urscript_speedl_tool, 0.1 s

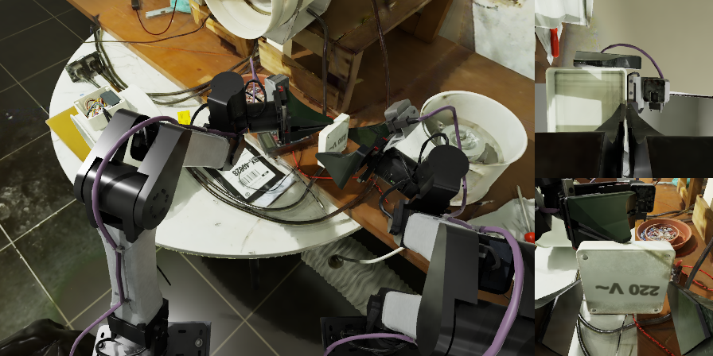R 134 523 433, -73 -8 67, 67 11 74, 87. L 110 487 456, 99 -5 10, -7 -98 21, 2. Camera 697, 0 83 56, 100 0 0

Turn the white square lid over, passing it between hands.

speedl(in_tool([-0.001, 0.000, -0.019, 0.00, 0.00, 0.00]), a=5) # right
rq_move(0) # right
speedl(in_tool([0.000, 0.000, 0.000, 0.00, 0.00, 0.00]), a=5) # left
rq_move(255) # left
